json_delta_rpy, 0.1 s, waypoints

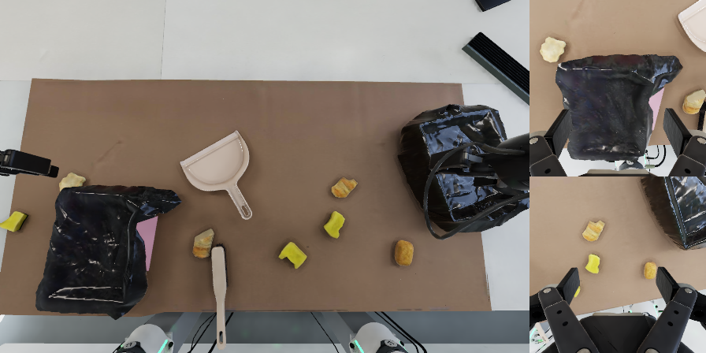R 537 -358 349, 0 -3 -100, -24 -97 3, 88. L 543 449 330, -6 1 -100, -4 -100 0, 88. Camera 474 6 761, 14 -2 -99, 0 -100 2

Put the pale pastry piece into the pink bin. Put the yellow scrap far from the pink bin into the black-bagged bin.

{"right": {"position": {"x": -45.3, "y": 39.8, "z": -79.9}, "rotation": {"roll": 0.7, "pitch": -0.8, "yaw": -4.6}}, "left": {"position": {"x": 9.5, "y": 62.2, "z": -78.0}, "rotation": {"roll": 0.2, "pitch": 2.4, "yaw": -2.3}}}
